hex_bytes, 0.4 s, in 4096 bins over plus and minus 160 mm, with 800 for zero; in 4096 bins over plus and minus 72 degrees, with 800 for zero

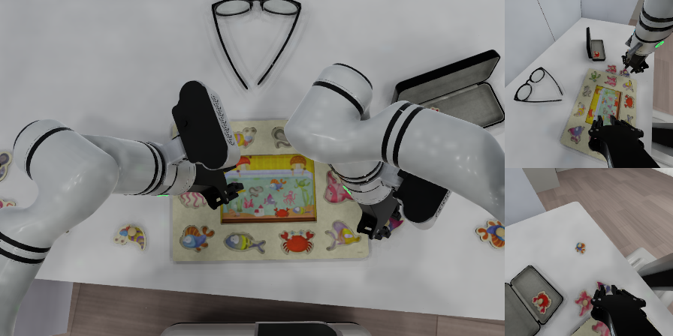R 166 807 105, 34 91 -22, -55 0 -84, 23. L -61 769 165, 40 91 14, 33 0 -94, 26. Camera 852, -4 97 23, 100 4 0

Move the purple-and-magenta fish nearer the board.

8FF85B5C265988DB41FFF8008008008008008009A2
